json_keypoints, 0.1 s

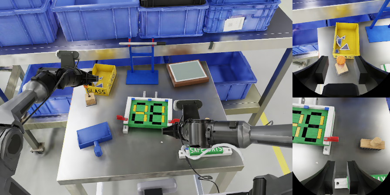R 226 -129 98, 59 -4 -80, -6 -100 1, 20. L 455 216 142, 72 -14 -68, -18 -98 1, 50. Camera -196 19 736, 67 -4 -75, -7 -100 -2
{"right": {"points": [154.6, -124.5, 194.3, 226.9, -109.3, 97.6, 224.6, -149.7, 98.0]}, "left": {"points": [368.6, 232.2, 223.5, 449.1, 181.4, 142.6, 461.7, 249.8, 142.1]}}

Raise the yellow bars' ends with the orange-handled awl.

{"right": {"points": [154.6, -124.7, 194.5, 226.8, -109.7, 97.8, 224.6, -149.4, 98.2]}, "left": {"points": [370.8, 231.9, 221.7, 451.2, 181.1, 140.7, 463.9, 249.6, 140.2]}}
